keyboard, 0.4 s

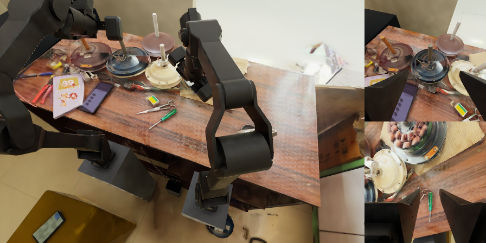R 31 437 407, -3 94 34, 62 28 -73, 32. L -272 333 534, 1 66 75, 100 0 -2, 86. Camera 605, 0 87 50, 100 0 0

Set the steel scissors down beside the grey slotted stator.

R> a90 f65 w8 k16 e17 j1 L> a10 w2
